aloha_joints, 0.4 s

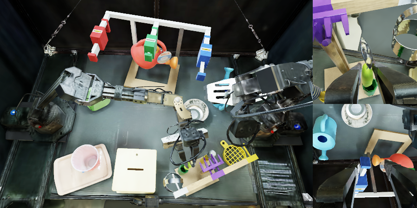R joints 24 -13 -7 -22 110 -77, -35 -188 349, 34 11 -93, -10 99 8, 34. L joints -2 42 -36 -61 70 87, -206 -124 177, -84 -23 -50, -25 97 -2, 14. Camera -317 -1 840, 45 -1 -89, 2 -100 2
[-0.037, 0.740, -0.630, -1.057, 1.216, 1.524, 0.23, 0.422, -0.222, -0.129, -0.388, 1.923, -1.343, 0.55]

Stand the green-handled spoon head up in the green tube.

[-0.036, 0.756, -0.625, -1.053, 1.222, 1.538, 0.00, 0.422, -0.222, -0.129, -0.388, 1.923, -1.342, 0.58]
